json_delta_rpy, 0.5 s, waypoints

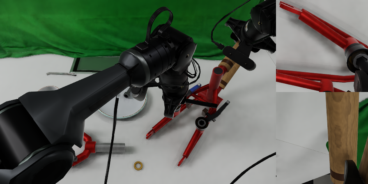R 542 -293 199, 62 -28 -73, 61 77 21, 33. L 369 -78 130, 25 -25 -94, 91 -27 32, 10. Camera 33 40 536, 67 -3 -75, 0 -100 3

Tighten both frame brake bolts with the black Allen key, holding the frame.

{"right": {"position": {"x": 0.0, "y": 0.2, "z": 0.0}, "rotation": {"roll": -0.1, "pitch": 0.1, "yaw": 0.0}, "grip": 0.28}, "left": {"position": {"x": 0.5, "y": -3.2, "z": -8.8}, "rotation": {"roll": 5.8, "pitch": -4.4, "yaw": -17.8}, "grip": 0.00}}
